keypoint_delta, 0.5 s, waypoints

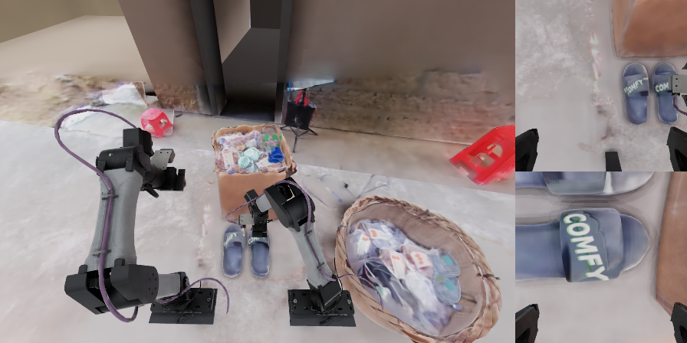R -1 932 456, -6 99 11, -1 -11 99, 89. L -292 530 412, 1 89 45, 100 -1 -1, 89. Camera 1107, 0 75 66, 100 1 0

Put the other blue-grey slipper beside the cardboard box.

done
